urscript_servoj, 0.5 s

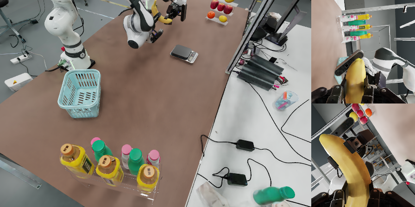R joints 20 11 6 -142 113 99 -32, 377 -67 288, -3 100 6, -55 3 -83, 37. L joints -19 26 -24 -118 -120 121 71, 442 -64 275, 4 -100 -1, -9 -1 100, 30. Camera 855 -1140 881, -21 54 -81, 89 45 7
servoj([0.3512, 0.1978, 0.1050, -2.4716, 1.9793, 1.7326, -0.5589]) # right
rq_move(148) # right
servoj([-0.3238, 0.4615, -0.4217, -2.0665, -2.1026, 2.1138, 1.2307]) # left
rq_move(167) # left

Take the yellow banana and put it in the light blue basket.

servoj([0.3155, 0.1539, 0.0737, -2.5255, 1.9189, 1.7150, -0.5514]) # right
rq_move(254) # right
servoj([-0.2770, 0.4137, -0.4084, -2.1436, -2.0705, 2.0477, 1.2225]) # left
rq_move(0) # left
